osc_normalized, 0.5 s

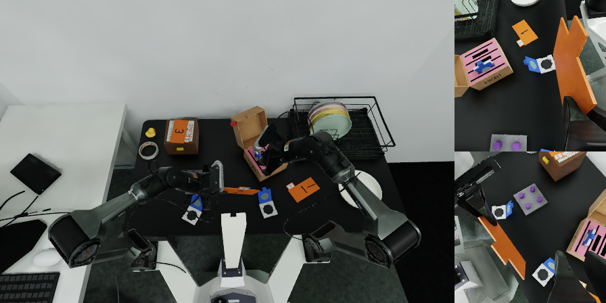R 219 -110 373, 29 48 -83, 82 -56 -4, 21. L 158 18 283, 9 -66 -75, -99 4 -16, 3. Camera -167 10 1078, 51 -2 -86, -5 -100 -1

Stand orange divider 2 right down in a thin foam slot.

[-0.282, -0.068, -0.154, -0.120, -0.191, 0.521, 0.57, -0.006, -0.001, -0.008, -0.006, 0.012, -0.011, 1.00]
